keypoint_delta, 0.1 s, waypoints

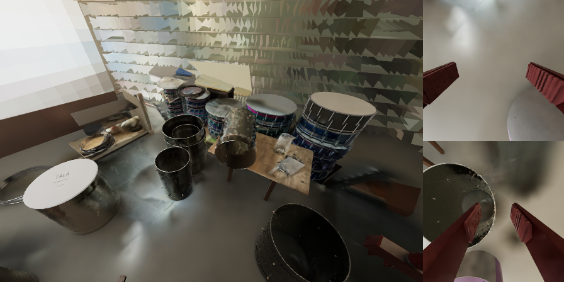R 679 723 143, 24 94 24, 71 0 -70, 41. L -385 966 85, 3 94 35, 100 -3 -1, 92. Base. Head 0 40. Camera 859, 1 64 77, 100 -1 0

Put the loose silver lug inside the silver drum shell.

R500500500502500498496500504 L499500500500500500500500500 B510500507
